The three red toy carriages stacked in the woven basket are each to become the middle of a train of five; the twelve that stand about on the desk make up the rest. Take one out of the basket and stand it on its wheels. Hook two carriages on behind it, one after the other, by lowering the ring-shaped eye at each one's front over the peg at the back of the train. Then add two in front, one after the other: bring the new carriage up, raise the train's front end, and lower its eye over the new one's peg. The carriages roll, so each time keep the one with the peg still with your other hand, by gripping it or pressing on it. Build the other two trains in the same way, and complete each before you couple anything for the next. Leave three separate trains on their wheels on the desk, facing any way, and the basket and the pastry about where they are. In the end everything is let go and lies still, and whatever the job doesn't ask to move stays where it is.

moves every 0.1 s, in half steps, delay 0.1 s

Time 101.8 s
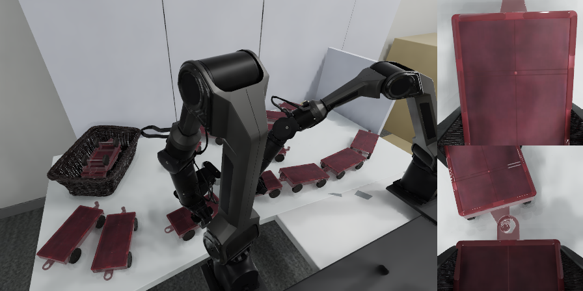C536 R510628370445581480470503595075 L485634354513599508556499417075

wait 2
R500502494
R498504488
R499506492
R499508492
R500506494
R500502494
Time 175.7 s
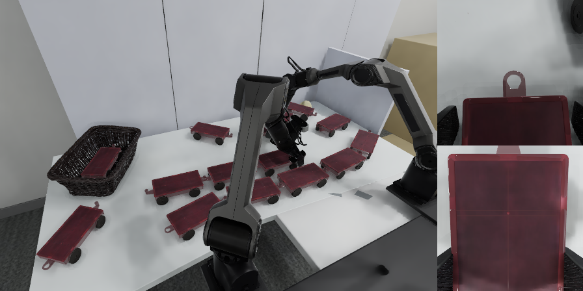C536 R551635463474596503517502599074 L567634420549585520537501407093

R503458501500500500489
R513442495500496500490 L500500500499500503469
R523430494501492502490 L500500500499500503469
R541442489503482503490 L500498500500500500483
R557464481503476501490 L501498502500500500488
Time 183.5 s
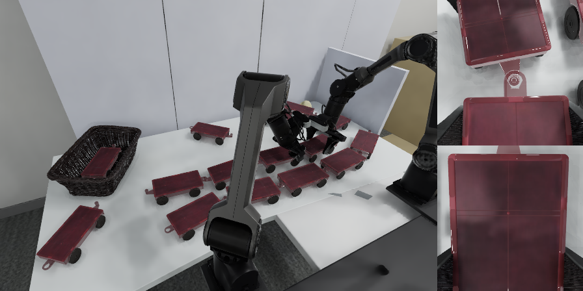C536 R593635434478596485448502585074 L568631420548585520537500407075

L500510500
L500508500
R500502500 L498510501
R500504500500498500490 L498514501
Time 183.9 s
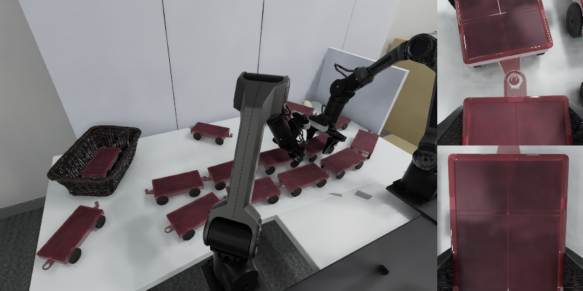C536 R593635434478596485448502585074 L568632420548585520537500407075

R500504500 L498516501
R502504499 L498516501
R502504499 L498512501
R501504497 L498506501
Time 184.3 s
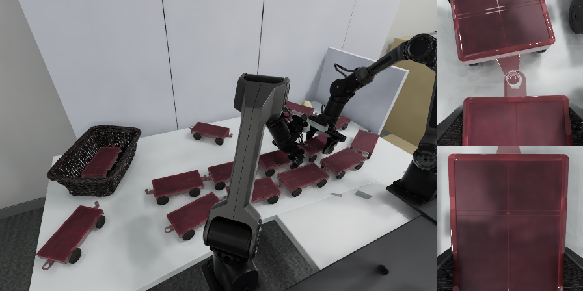C536 R593635434478596485448501585074 L568634420549585520537501407075

R501504497 L498504501
R501504497 L497504499
R501504497 L497504499
R501502497 L497504499
L497504499
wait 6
R501500497500500500514
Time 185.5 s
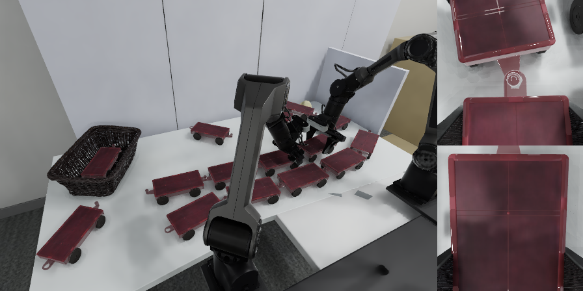C536 R593635435478596485448501585074 L568635420549585520537501407075

R502498499500500500514
R502476499500500500509 L500500500500500500520
R500456500 L500498500500500500520
R501436504 L500476500500500500513
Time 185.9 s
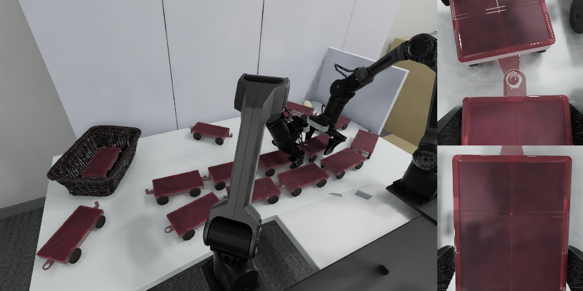C536 R593635434478596484447502585086 L568635420549585520537500407087

R502424512504500499500 L501450502
R516438530509498495500 L504428505
R528454547512496491500 L508414510505500496500
R543470563515496488508 L534424528509496490500
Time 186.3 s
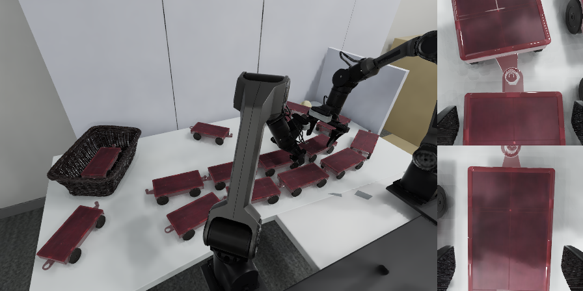C536 R593626435479596484446502584086 L567631419548586519538500407093

R553478574516496486508 L556440541513494484500
R557484579517494483500 L574452549516492479500
R542490557512496487500 L560468535511494483500
R542490557512496487500 L563472538513494482500
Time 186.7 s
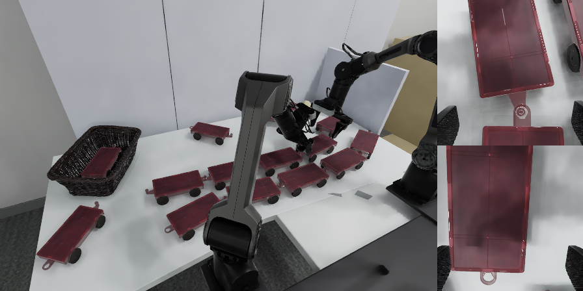C536 R601623446486599492444499583093 L574624425553581524541501409093

R548490561512496485500 L570472545515494482500
R557488573515496482500 L581470551517492477500
R544490556512496485500 L561472539515494482500
R546488555513498482500 L563470537515494482500
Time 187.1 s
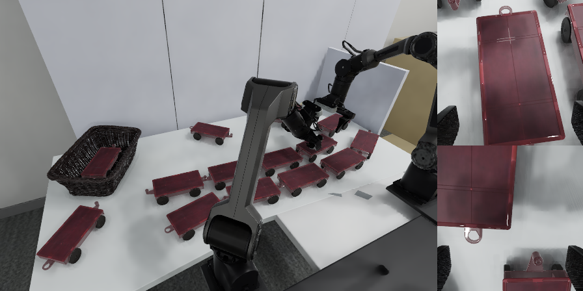C536 R608623455493600497442498581093 L584624431559575531545502410093

R553488562515498482500 L568468541514492480500
R561486571516500479500 L581464547514492475500
R548488555513500484500 L562468535512494481500
R550488554513502482500 L555468529511496483500
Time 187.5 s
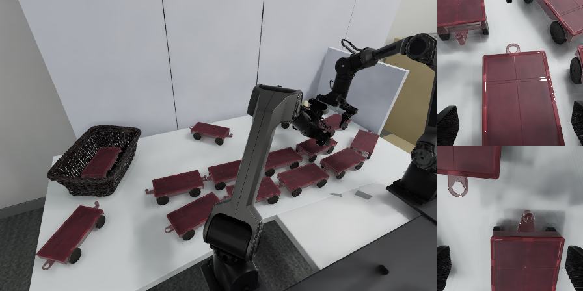C536 R615622464502600503440498580093 L594623437564567537549502413093

R551488558512502481500 L551468528509496484500
R555486563514504480500 L551468528509496484500
R547486553513504482500 L544468520510496486500
R542486544512504485500 L536470517508498488500
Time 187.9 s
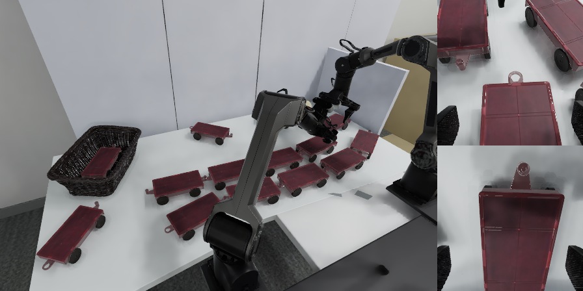C536 R622622472511599508439500580093 L601622440568561541551500414093

R535486538510504488500 L531470514507498491500
R531486531509506490500 L526470512506498493500
R528488528507506491500 L520472508506500493500
R524488525507504491500 L515472505504500494500
